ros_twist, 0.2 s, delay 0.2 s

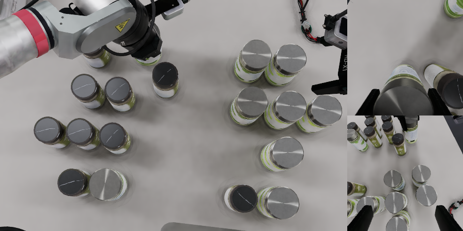R 428 -227 246, -1 64 -77, 98 -14 -13, 87. L 486 112 125, 15 -22 -96, -81 -58 0, 66. Camera 170 14 967, 18 2 -98, 12 -99 0

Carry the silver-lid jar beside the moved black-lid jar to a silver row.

right_twist: {linear: {x: 0.000, y: 0.000, z: 0.000}, angular: {x: 0.00, y: 0.00, z: 0.00}}
right_gripper: {position: 0.088}
left_twist: {linear: {x: 0.017, y: -0.053, z: 0.002}, angular: {x: 0.02, y: 0.00, z: -0.21}}
left_gripper: {position: 0.052}
